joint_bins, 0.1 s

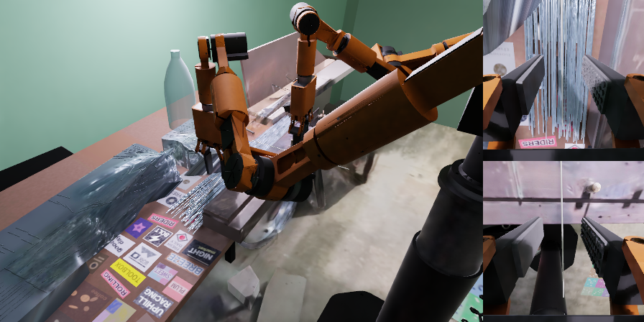R joints 157 -114 -118 -54 15 124 34, 429 0 98, 0 -10 -100, 10 -99 10, 39. L joints -132 -89 131 -81 -32 108 37, 558 218 64, 1 -8 -100, -99 -14 0, 39. Camera 96 718 550, 50 -66 -56, -80 -61 0

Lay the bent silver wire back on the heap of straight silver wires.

130 129 132 124 130 132 128 141 123 126 130 130 128 134 125 140
